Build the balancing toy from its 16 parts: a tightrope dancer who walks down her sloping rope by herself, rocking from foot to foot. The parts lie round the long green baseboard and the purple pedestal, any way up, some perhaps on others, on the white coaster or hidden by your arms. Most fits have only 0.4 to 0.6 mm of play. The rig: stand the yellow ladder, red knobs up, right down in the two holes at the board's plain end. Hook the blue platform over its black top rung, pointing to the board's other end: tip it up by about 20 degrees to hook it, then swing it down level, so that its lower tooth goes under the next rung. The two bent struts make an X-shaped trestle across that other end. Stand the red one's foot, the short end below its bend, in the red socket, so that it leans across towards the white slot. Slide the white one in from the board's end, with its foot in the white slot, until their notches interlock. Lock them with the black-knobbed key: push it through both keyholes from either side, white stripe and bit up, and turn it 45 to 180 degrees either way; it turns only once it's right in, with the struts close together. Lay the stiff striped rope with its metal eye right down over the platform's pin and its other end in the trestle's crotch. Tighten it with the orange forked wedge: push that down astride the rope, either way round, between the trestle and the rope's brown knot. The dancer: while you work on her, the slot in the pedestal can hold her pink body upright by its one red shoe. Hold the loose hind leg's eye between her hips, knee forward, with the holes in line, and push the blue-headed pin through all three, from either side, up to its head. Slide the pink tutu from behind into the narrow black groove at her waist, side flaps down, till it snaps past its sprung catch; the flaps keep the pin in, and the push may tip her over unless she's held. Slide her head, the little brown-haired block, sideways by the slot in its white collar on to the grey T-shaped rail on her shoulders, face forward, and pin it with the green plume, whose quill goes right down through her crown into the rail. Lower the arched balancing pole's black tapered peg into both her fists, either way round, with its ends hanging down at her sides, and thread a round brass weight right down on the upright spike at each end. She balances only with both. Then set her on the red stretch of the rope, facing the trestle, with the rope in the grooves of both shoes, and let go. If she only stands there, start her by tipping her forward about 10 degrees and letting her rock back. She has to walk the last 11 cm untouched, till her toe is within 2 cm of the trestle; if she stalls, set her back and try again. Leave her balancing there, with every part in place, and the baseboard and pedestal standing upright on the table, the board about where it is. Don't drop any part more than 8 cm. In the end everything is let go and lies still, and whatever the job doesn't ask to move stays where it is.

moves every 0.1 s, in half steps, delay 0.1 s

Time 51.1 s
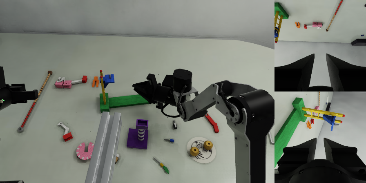C548 R496647386416525549470405499016 L414613355495557582400500494025

R557508484496500478500
R561506486496502478505
R567512481496500472505
R557510484496502478500
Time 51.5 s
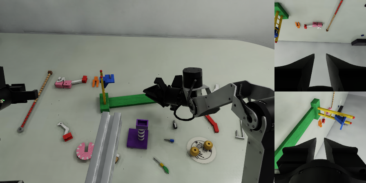C548 R507651382422543546452412500020 L414613355495557582400500494025

R559506486498502476500
R569514481498500470500
R559510486496502478500
R559510488496502478500
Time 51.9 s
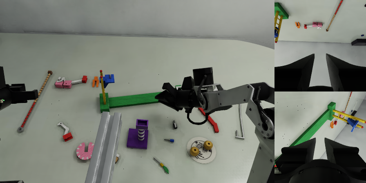C548 R518653378430556544438421500020 L414613355495557582400500494025

R567516481496500470500
R557512486496502476500
R557508488498502476500
R567512483498500470500
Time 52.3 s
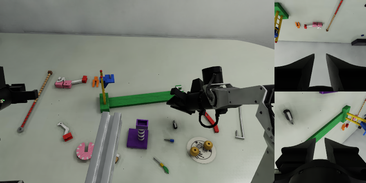C548 R529657374441569542424435500020 L414613355495557582400500494025

R557508488496502476500
R557508488498502476505
R565514483498500472505
R557512484496502478500
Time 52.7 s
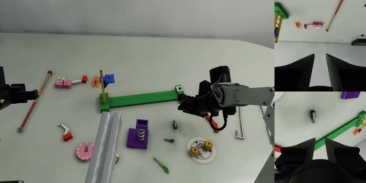C548 R540660371455580540413451500024 L414613355495557582400500494025

R559514482496502476500
R567520477496500470500
R555516480496502476500
R557516480496502476500
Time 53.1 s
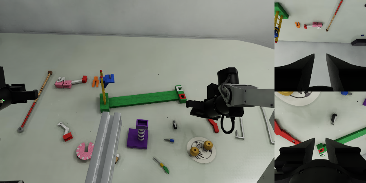C548 R551663367469587538406467500025 L414613355495557582400500494025

R563518477496500472500
R555516478494500476500
R547512481497500480500
R543512485497500482500
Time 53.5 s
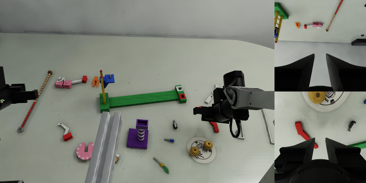C548 R561665364484592536401483499025 L414613355495557582400500494025

R537510485497502484500
R531508488499502486500
R519506491499500492500
R518504493500502494505
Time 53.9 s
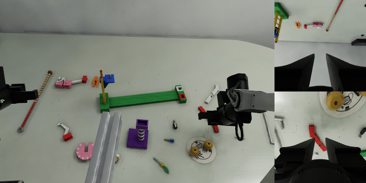C548 R567667361492593535400492498025 L414613355495557582400500494025

R518504495499502492505
R518504495499500492500
R518504495499500492500
R518504495499502492500
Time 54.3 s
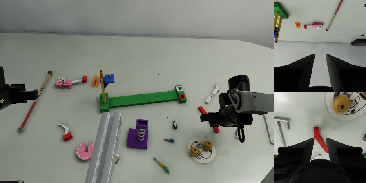C548 R570668361497594534400497498029 L414613355495557582400500494025

R516504495500502494500
R510502497
R506502498
hold
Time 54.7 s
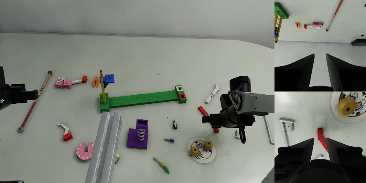C548 R571668360499594534400499499029 L414613355495557582400500494025

hold
hold
hold
hold
hold
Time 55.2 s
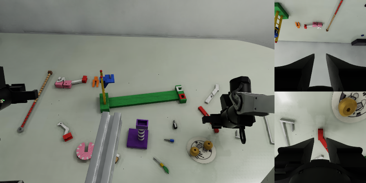C548 R572668360499594534400500499029 L414613355495557582400500494025

hold
R498510502500498500500
R496518504
R496518500
R496520496
R498520498
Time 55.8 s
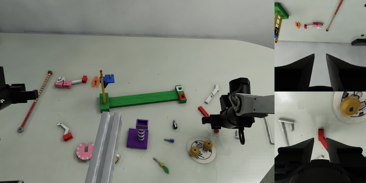C548 R572670361500593535400500499029 L414613355495557582400500494025

R498520498
R498518496
R498518498
R498520498
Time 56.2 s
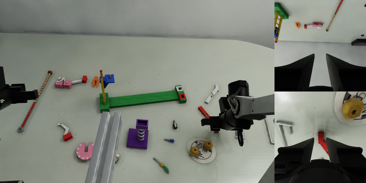C548 R572673361500593536400500499029 L414613355495557582400500494025

R498516498
R498510496496498500471
R498504498498498500471
R498502500500500500485
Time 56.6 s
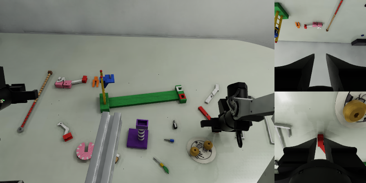C548 R572675361500594535400500498013 L414613355495557582400500494025

R496502500498500500488
R498502498498500500488
R498502498500500500488
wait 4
R500488500 L514498503499500492500
R498474500 L527494506501500484500
R494458502502498498490 L543490511500500476500
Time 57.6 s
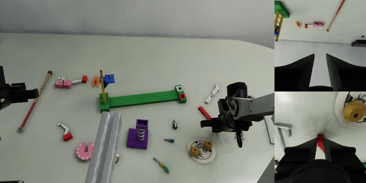C548 R571674359499595533400500498013 L416613355497557582400506492025

R489444513510496495490 L553488514500500472500
R479432520517492489490 L563488517500502468500
R469426518521490484490 L569488517499502464500
R453426517527486482490 L571486517499502464500
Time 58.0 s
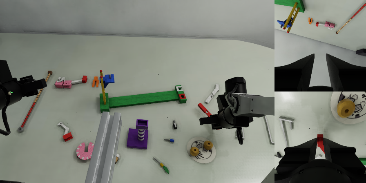C548 R569665360505592538400508495013 L426610358509556582405531489025

R445428518531482480490 L571486517500502466500
R457452511521486488490 L549492510501504480500
R455452509521486488490 L549494510501504480500
R453444511525486482490 L557490514500500468500
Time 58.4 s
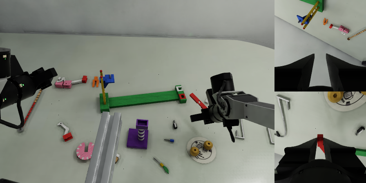C548 R562655362512585551403521489013 L436608360519553582414549488025

R459454509519486489490 L545494511499502480500
R455452509521484488490 L547494509499502480500
R453444511525484482490 L557490512500500468500
R457456509519486489490 L545494509500502478500
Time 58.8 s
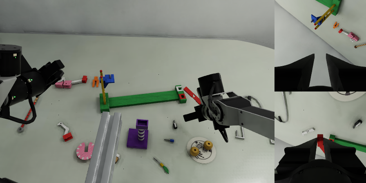C548 R555647364517575563407534485013 L445605363528548583426566487025

R453454509521486488490 L547498509499502480500
R451444512525486482490 L557496512498500470500
R454454507519486489490 L545498509501502480500
R452452507519484489490 L547500507499502480500
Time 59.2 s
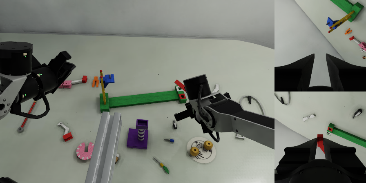C548 R548641365519567572412544483013 L453603365535543583437576487025

R449440512525484482490 L555496510498498470500
R457452509519488489490 L545498507499500480500
R452452507521486488490 L549502506499502480500
R449442510525484482490 L557496512498498468500
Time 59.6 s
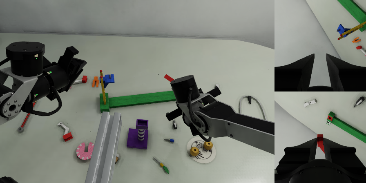C548 R540632367520554582420558482013 L462601367541536584453587485025

R458458507517488491490 L545500507499500480500
R456456507517488491490 L547504507499502482500
R451442510525486482490 L557496510498500470500
R458454507519488491490 L545500507498500478500
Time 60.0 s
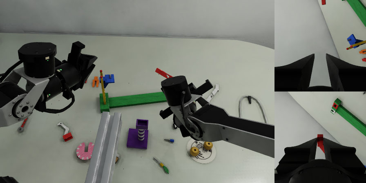C548 R532623368518539590429569484013 L471598369546527585473595485025

R456458505517488491490 L545506511497502482500
R452446507523486482490 L553500516498500476500
R460458507517488491490 L541504513499500484500
R460458505517488491490 L537508515497500490500
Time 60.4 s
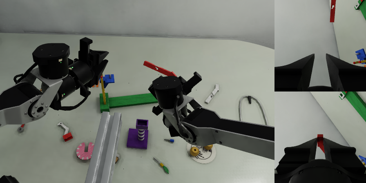C548 R525616369513527595437576487013 L479597372550521584486598484025

R458452507521488484490 L536504521499500488500
R462458505517490491490 L532504520499500490500
R468466504514492493490 L523510516
R472466504513494491490 L515508517
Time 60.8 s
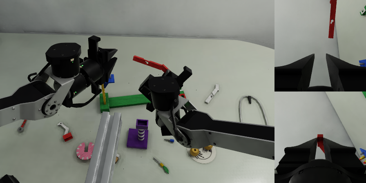C548 R518609370509516598446584492013 L483598375550519584492598483025

R474468504514494493490 L513504515
R478472504512494495490 L509504513
R486480503508496497490 L507504510
R488482503506498500490 L504502506
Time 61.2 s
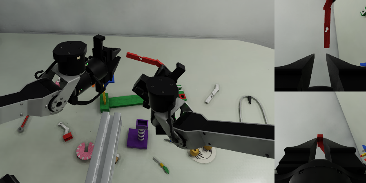C548 R515605371506509599450587496013 L485598377550519584492598483025

R488480503506498498490
R488478503508496497490
R488478503508496497490
R488480503508496497490
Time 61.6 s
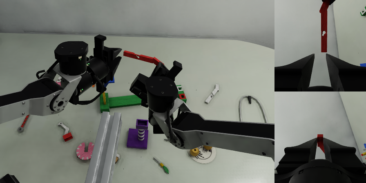C548 R513603371505505600453588498013 L486599377550519584492598483025

R490484503506498500490
R494488500
R496490500
R498488502
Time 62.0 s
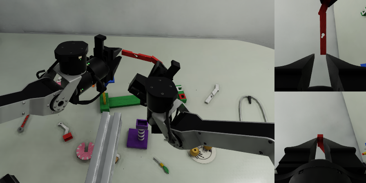C548 R512603371504504600454589499013 L486599378550519584492598483025

R498488502
R498488502
R500492502
R500494500
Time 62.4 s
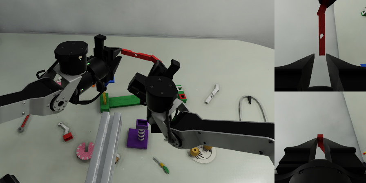C548 R512602371504503600453589499013 L486599378550519584492598483025

hold
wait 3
L505502508502500498500
L509506515504500498500
L511512519
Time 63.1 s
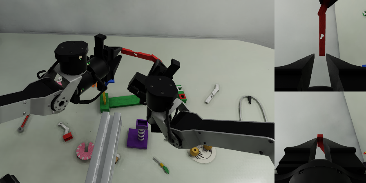C548 R511601371504503600453588500013 L487598379551516585494599485025

L509514519500500502500
L507510518
L507506516502500500500
L507506516
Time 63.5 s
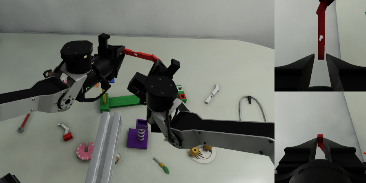C548 R511601371504503600453588500013 L488599382550515585495599486025

L507508516
L505506512
L503504508500500502475
L500502502500500502475
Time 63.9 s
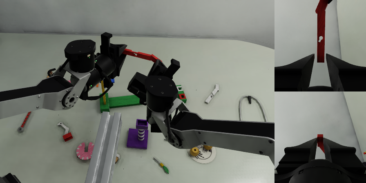C548 R511601371504503600453588500013 L489600384550515585495599486014

L500502502500500502486
L500500500500500502486
L500502500500500502486
hold
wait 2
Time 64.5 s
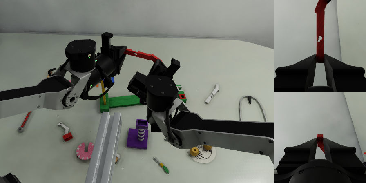C548 R512601371504502600453588500014 L489600384550515585494599486014

hold
R500502500500500500514
R500502500500500500511
R500500500500500500508
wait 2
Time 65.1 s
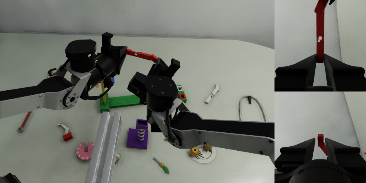C548 R512601371504502600453588500023 L489600384550515585494599486014

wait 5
R501500484 L510506505504506504490
R502500468 L521512509508510505490
R500500448 L531522516515516509490
R499500436 L540530521519520513490
R507500433496500504500 L544544527519522515490
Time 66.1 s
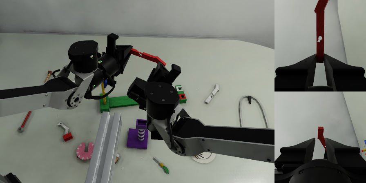C548 R511601363505503600454589500023 L495601385559508580488599499014

R515500437495502510500 L548552529519522517490
R534498449495506518500 L548552531521522518490
R547500460494508523500 L550548530521524518490
R566504473492514527500 L548548531521524516490
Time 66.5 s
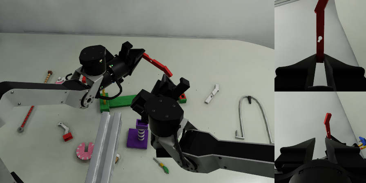C548 R516603354507508599444583497023 L505608389571503570477596519014

R577502482490516531500 L548548531521524516490
R583502488490518533500 L548550533521524516490
R585498490490520533500 L548548533521524516490
R585500488490518533500 L548548533523522516490
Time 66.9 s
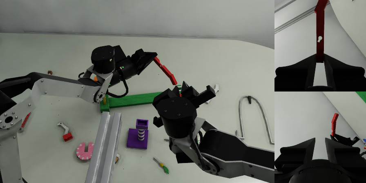C548 R530605351514519597426568497023 L515615393583501556472588539014

R585498488491518535500 L550548530523524516490
R587498488491520535500 L550550530521524516490
R587498490491520535500 L548550531521524516490
R587498490491522535500 L548550531521524516490
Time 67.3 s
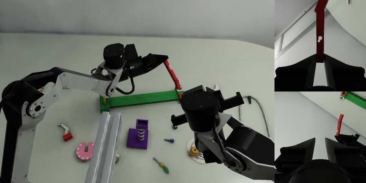C548 R542607348517531593414551499023 L524620397590501543472577558014

R591498487491524535500 L550550530521524516490
R591500487490524533500 L550548530521524516490
R593500487492524533500 L550548530521524516490
R593500485492526533500 L550546528521524515490
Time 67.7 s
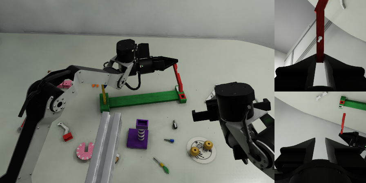C548 R558610346516546587404527504023 L535628402597507525476560577014

R589498485492526529500 L548544525519522513490
R567496489495522516500 L533534516511514509490
R560496492497520514500 L525532510509512507490
R547500491495514516500 L523530506511514507490
